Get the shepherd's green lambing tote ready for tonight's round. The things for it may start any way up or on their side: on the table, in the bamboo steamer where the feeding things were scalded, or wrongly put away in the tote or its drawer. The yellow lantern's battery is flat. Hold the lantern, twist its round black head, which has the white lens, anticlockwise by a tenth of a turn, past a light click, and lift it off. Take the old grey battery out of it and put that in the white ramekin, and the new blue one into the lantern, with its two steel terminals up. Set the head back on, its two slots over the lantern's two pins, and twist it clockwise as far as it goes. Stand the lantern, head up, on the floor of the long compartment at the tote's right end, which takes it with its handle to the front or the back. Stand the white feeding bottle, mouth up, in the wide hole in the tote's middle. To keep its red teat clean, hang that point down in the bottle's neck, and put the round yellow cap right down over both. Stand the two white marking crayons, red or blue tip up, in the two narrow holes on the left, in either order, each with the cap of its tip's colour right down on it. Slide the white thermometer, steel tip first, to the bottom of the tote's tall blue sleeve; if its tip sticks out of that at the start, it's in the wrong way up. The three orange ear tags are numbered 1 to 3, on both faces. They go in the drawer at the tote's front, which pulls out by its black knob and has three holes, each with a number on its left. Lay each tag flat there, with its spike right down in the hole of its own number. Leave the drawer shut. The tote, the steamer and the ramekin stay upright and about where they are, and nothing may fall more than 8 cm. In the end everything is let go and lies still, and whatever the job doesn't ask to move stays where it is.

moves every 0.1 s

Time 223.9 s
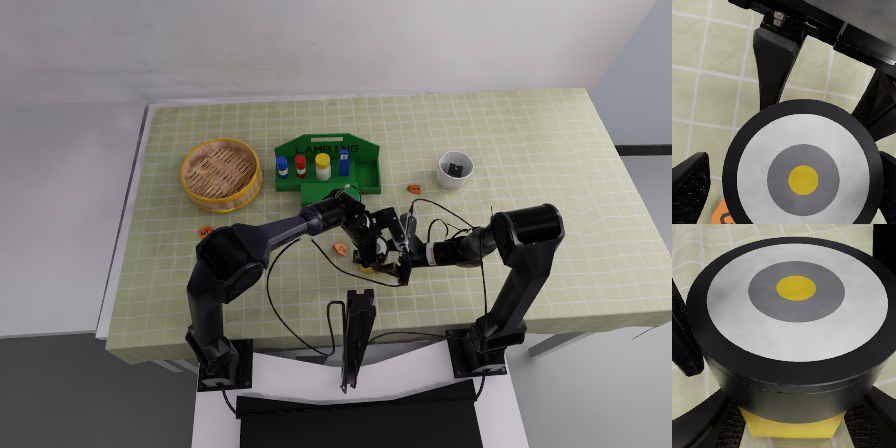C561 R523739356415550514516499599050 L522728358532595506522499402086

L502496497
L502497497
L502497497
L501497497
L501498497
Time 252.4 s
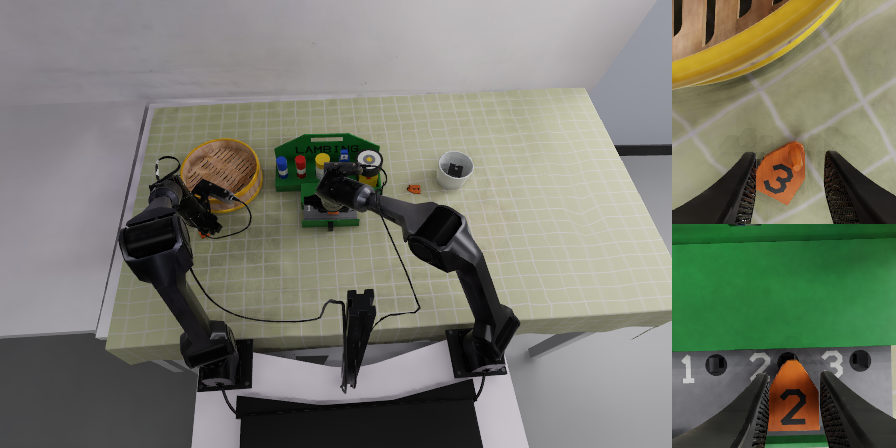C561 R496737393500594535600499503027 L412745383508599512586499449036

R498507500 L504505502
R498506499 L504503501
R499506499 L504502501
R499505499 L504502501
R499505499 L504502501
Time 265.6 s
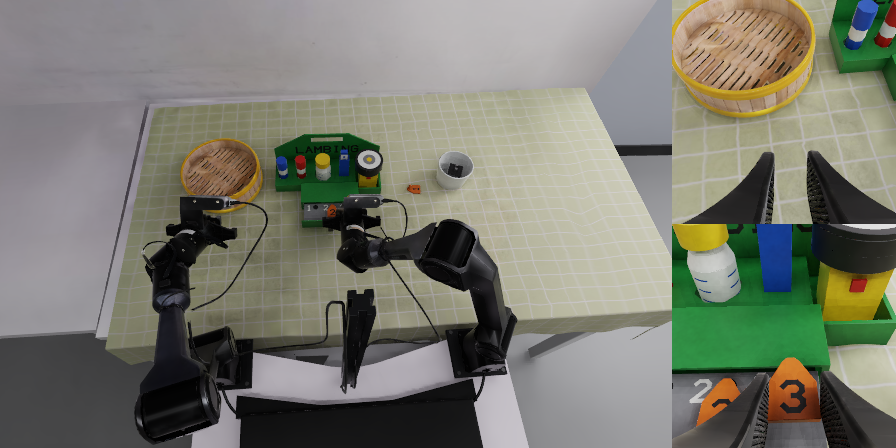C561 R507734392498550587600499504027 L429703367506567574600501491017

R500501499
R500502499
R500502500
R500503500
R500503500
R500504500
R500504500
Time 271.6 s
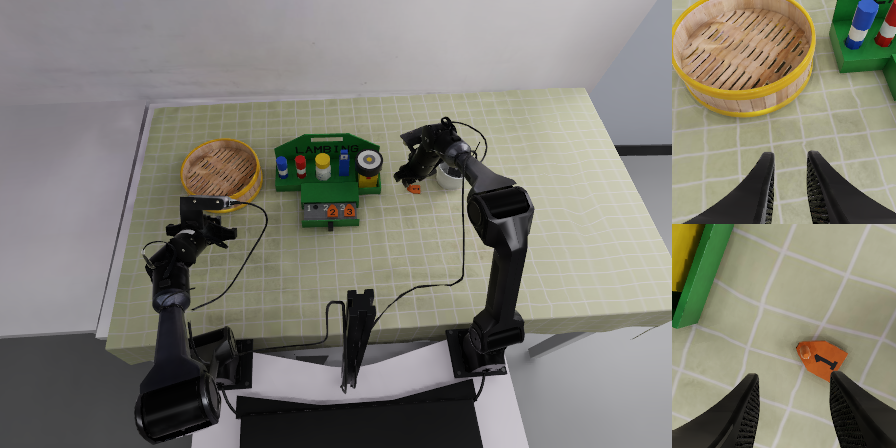C561 R550734412490598515589502546037 L429703367506567574600501491017

R510499504
R506497503
R505497502
R505497502
R505497502
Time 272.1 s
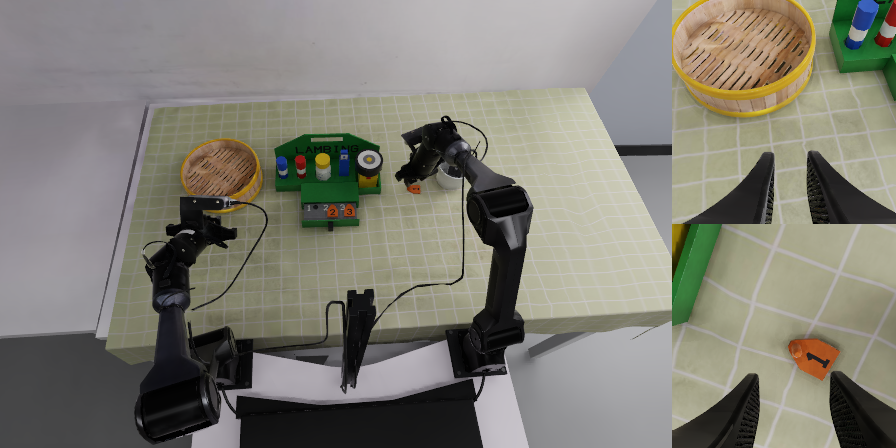C561 R551734413492599514589501546037 L429703367506567574600501491017

R504498502
R503498501
hold
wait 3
R498508502
R498516504501499500500
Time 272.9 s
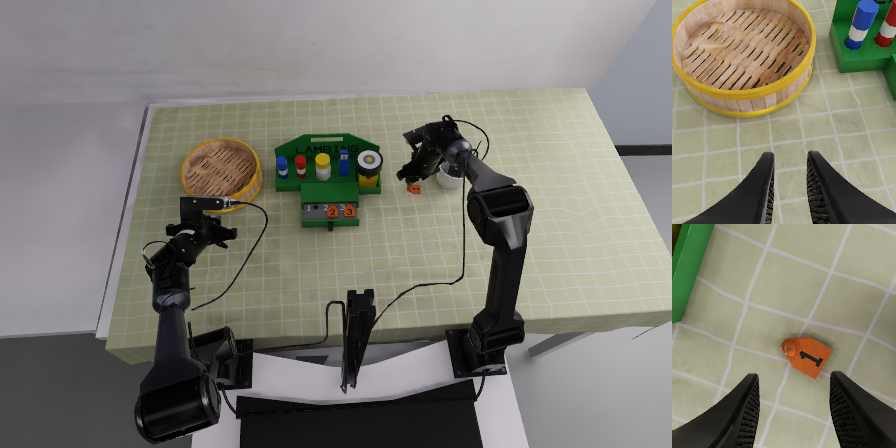C561 R552734413492599514589500546037 L429703367506567574600501491017

R496527506
R496534506
R496531504
R496525503
R496515502
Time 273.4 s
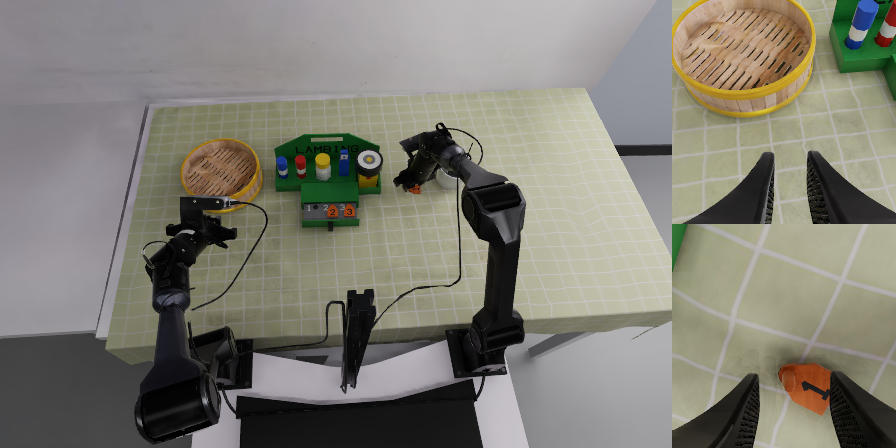C561 R552744415492599515589500545037 L429703367506567574600501491017

R497508501
R498505500
R498504499
R498504499
R498504499
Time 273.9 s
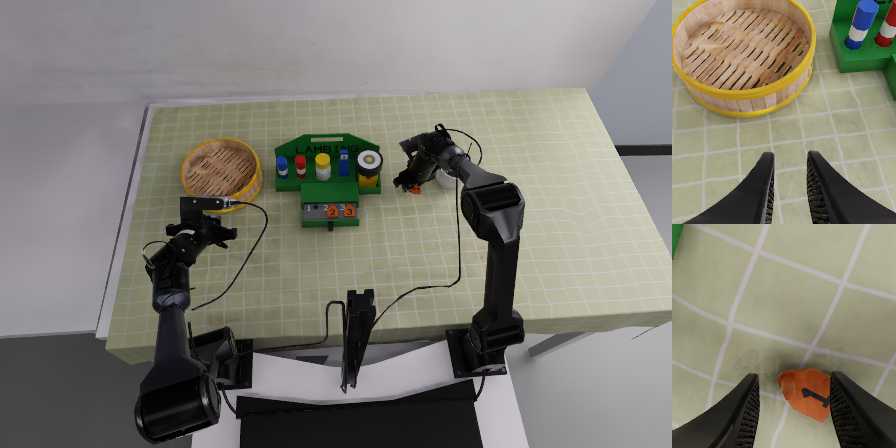C561 R552745416492599515589500545037 L429703367506567574600501491017

R498503499
R499503499
hold
hold
hold
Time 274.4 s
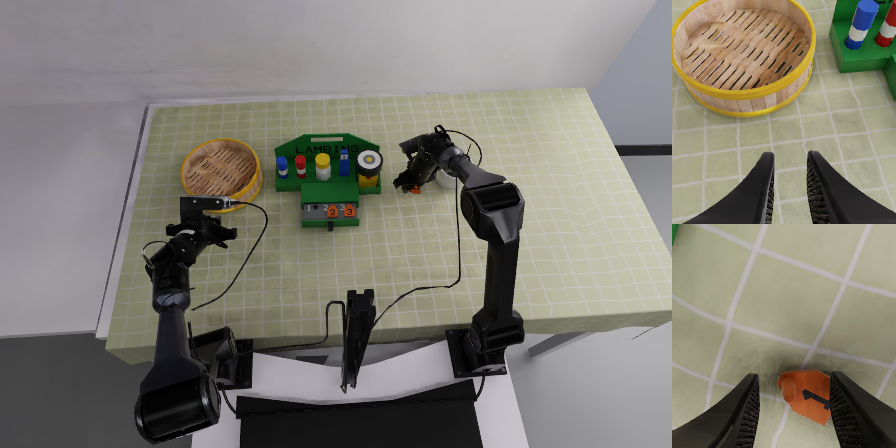C561 R552746415492599515589500545037 L429703367506567574600501491017

hold
hold
R499500500500499500462 L506498503500500495533
R500499500500500500462 L511495506500499490533
R500499500500500500477 L526488513500495478521
R500500500500500500494 L539481519499493467500
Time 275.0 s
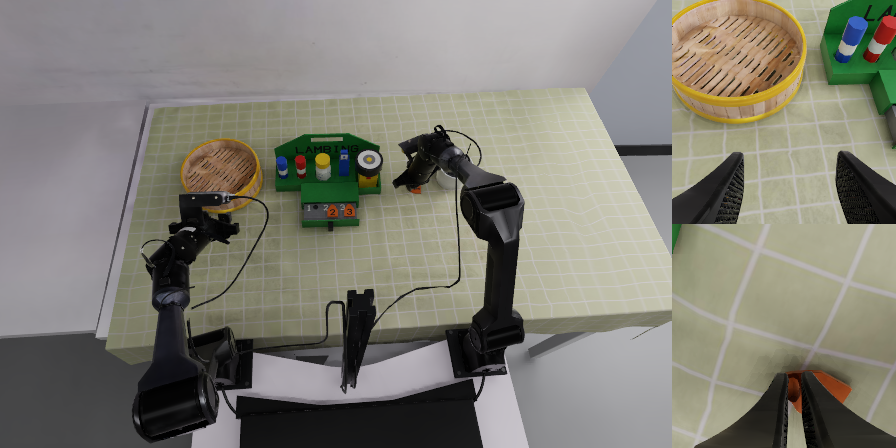C561 R551746415492599515589500546006 L433701369511565575599489494049

R500490500500500500494 L552477523496491456500
R500481500500500500494 L558473524493490450500
R490464496499506506494 L563471522489490448500
R481449493499513511494 L564470519487491448500
R464449488495525521494 L565471516483492449500
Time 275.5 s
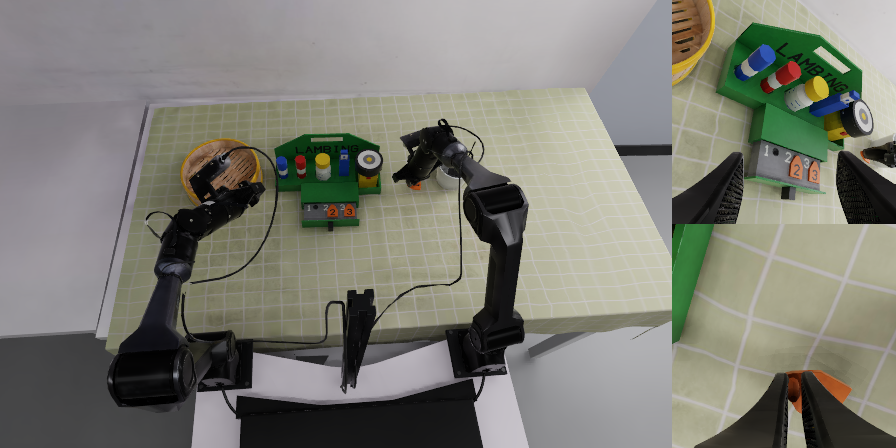C561 R549737414488598514592505539006 L454692379540555573571431513049

R451456483492535528494 L565469513481494449500
R445464480487540533494 L566468510478495450500
R445466479484542534494 L565468507476496452500
R447465479481541534494 L558471503477498458500
R449462480480540533494 L551474501479499464500
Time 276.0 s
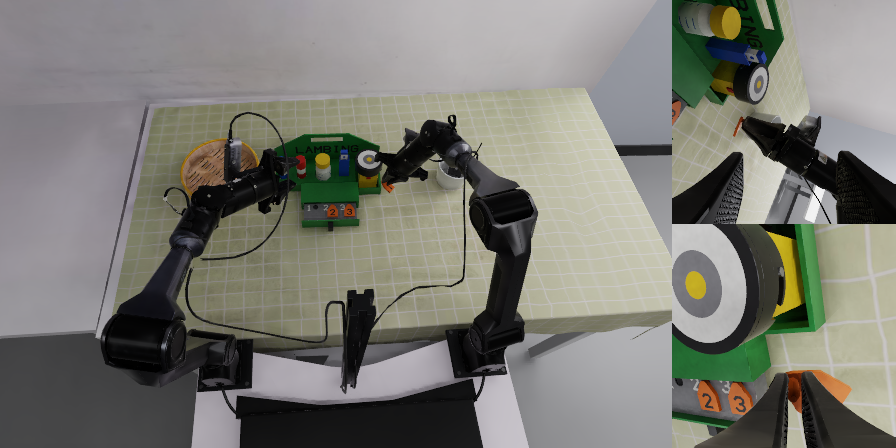C561 R528724406457589511588545483006 L477681385564540566515410541049

R451458483478539533494 L538480499485501474500
R453455484476539533494 L528484498489502481500
R457452485473537533494 L517490497494502489500
R459451486471535533494 L511493497497503494500
R463449487469533533494 L508495496499503497500
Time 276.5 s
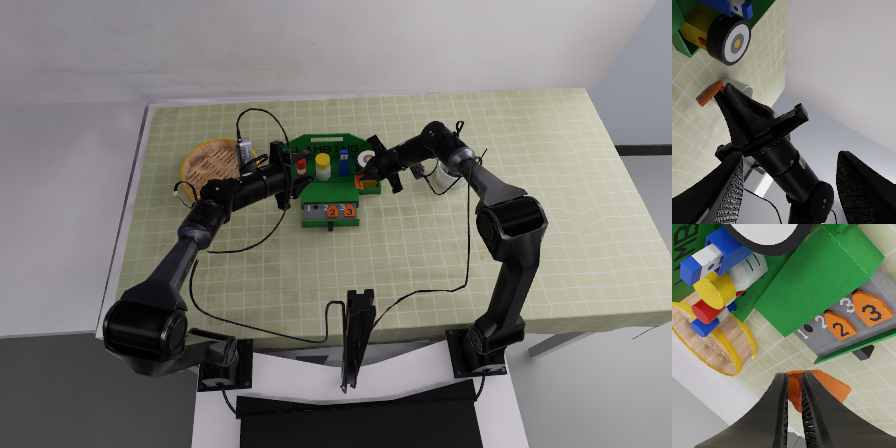C561 R511708399429570512542555428006 L484678386570535563497414551049

R466448487467532533494 L507495496500503498500
R471447488465530533494 L507495496500503498500
R474446489464528533494 L507495496500503498500
R479450491467523530494 L505496497
R483455492470519527494 L503497498
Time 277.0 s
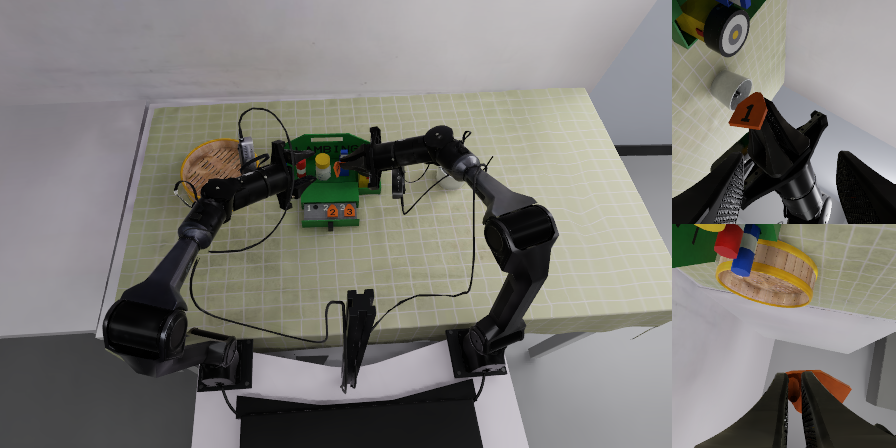C561 R500689396412545517492521403006 L485677385572534561497414551049

R489466494478513520494 L502499499
R493474496484509515494
R496483498491505509494
R498488498496503506494
R499491498498501504494
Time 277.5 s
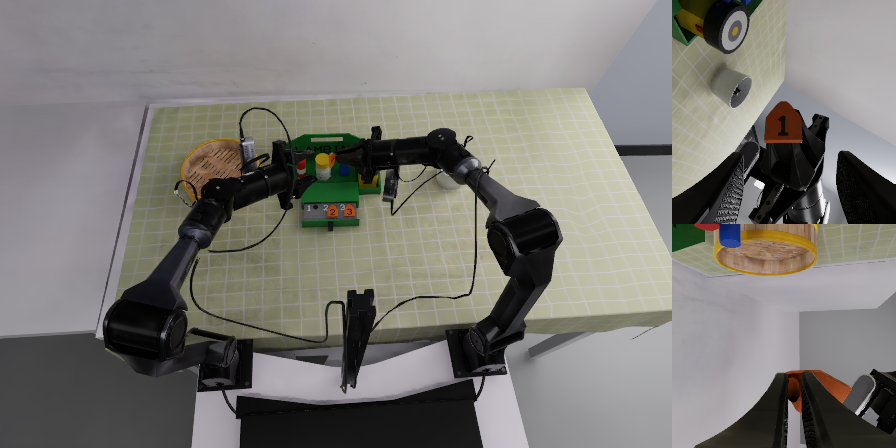C561 R498684395409536520480502402006 L485677385572533561497414551049

R499492498499501503494
R499491499
R499491499
R500493499
R500495499
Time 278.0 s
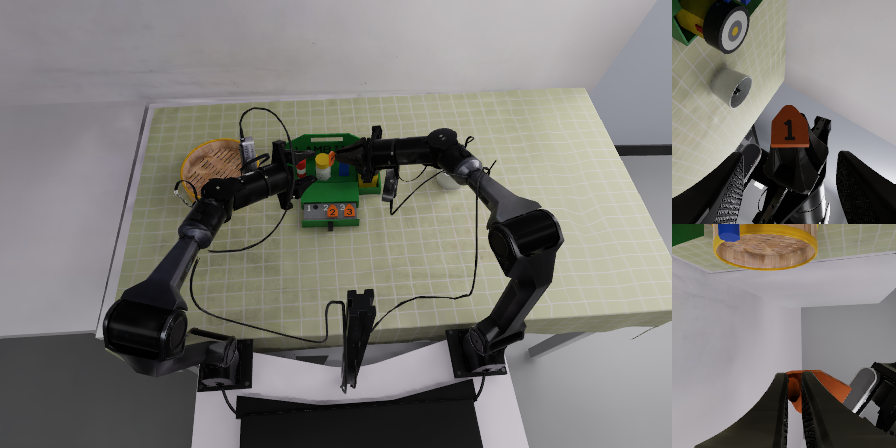C561 R498682395408534520479501402006 L485677385572533561497414551049

R500497499
hold
hold
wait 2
L503501504
L505502507
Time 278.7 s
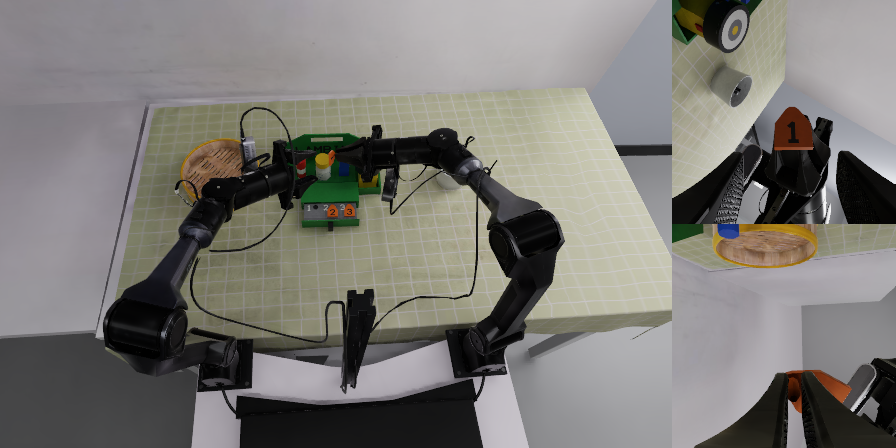C561 R498681395408534520479501402006 L486677385573533560497414552049

L508503510500500501500
L509503511500500502500
L509504512
L509504512
L509506512
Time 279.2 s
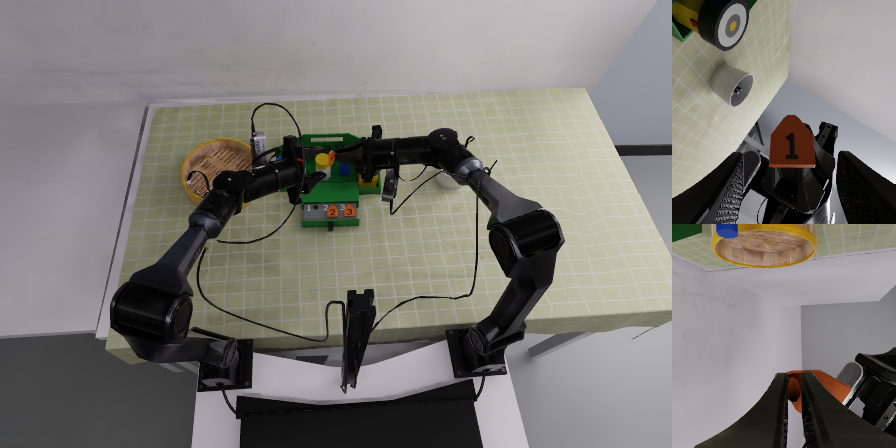C561 R498681395408534520479501402006 L491678389573535558498415552049

L509506512
L509505511
L508504510
L504502507
L501501505
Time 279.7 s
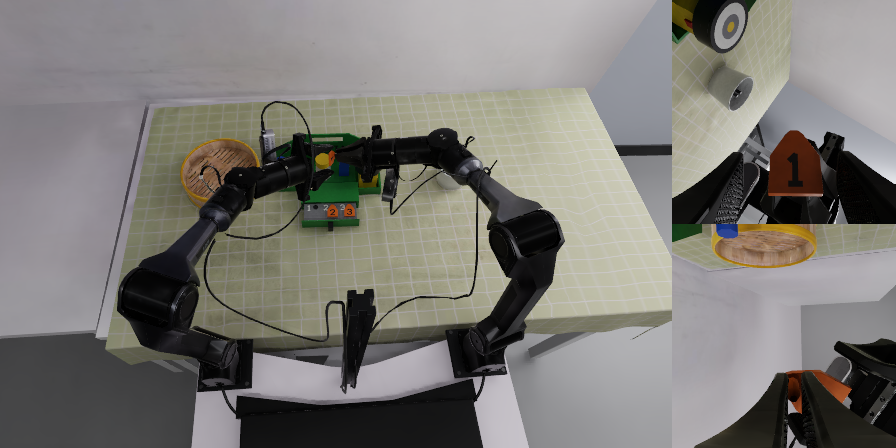C561 R498681395408534520479501402006 L495680392573535558498415553049

L499500503
L498499502
L498499502
L498499502
L498500502
hold
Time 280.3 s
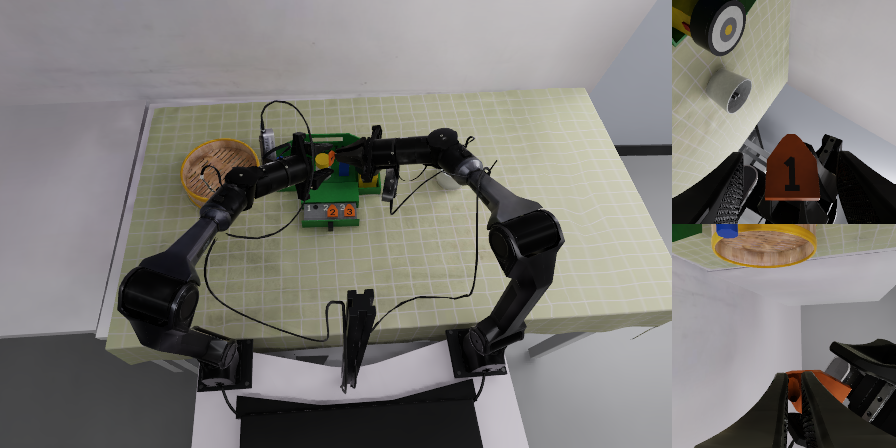C561 R498681395408534520479501402006 L494680393573535559498415552049

hold
L499500500500501500460
L499500500500501500460
L499500500500500500464
L500500500500500500474
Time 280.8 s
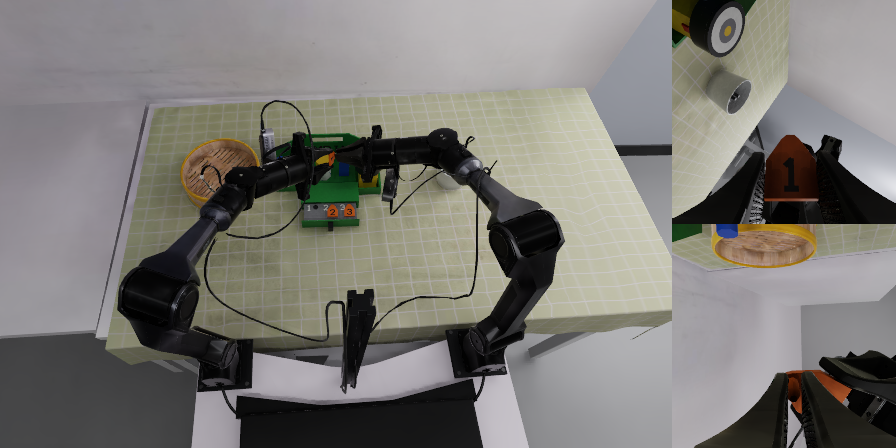C561 R498681395408534520479501402006 L494680393573535559498415552027

L500500500500500500474
L499500500500500500474
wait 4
R500500500500500500514
R500500500500500500511
R500500500500500500508
hold
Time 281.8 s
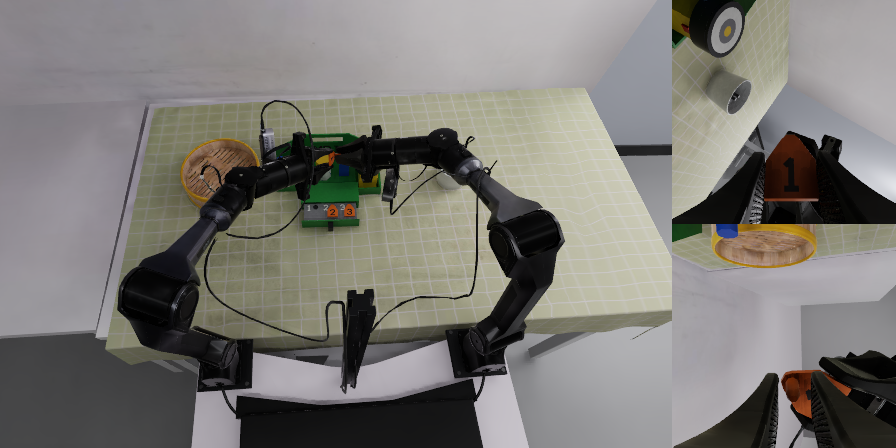C561 R498681395408534520479501402017 L494680393573535559499414552027

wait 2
R508498499
R517495497
R535490492501500499500
R549487490502500498500
R555499489516499488500 L501507502502500504490
